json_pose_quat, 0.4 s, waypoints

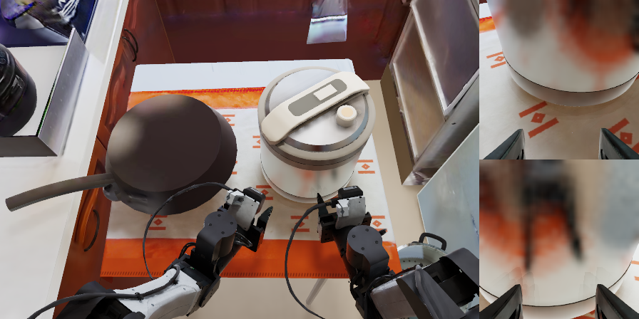R 324 -122 91, 95 20 -25, 20 -98 0, 51. L 303 39 96, 77 -48 -41, -51 -86 4, 50. Camera -1 19 852, 49 7 -87, 2 -100 -7
{"right": {"position": [0.324, -0.122, 0.091], "rotation": [0.063, -0.788, -0.079, -0.608], "gripper": 0.051}, "left": {"position": [0.303, 0.039, 0.096], "rotation": [0.160, 0.813, -0.214, 0.517], "gripper": 0.050}}

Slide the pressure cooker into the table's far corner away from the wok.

{"right": {"position": [0.322, -0.120, 0.096], "rotation": [0.073, -0.782, -0.086, -0.613], "gripper": 0.050}, "left": {"position": [0.322, 0.010, 0.112], "rotation": [0.185, 0.742, -0.221, 0.606]}}
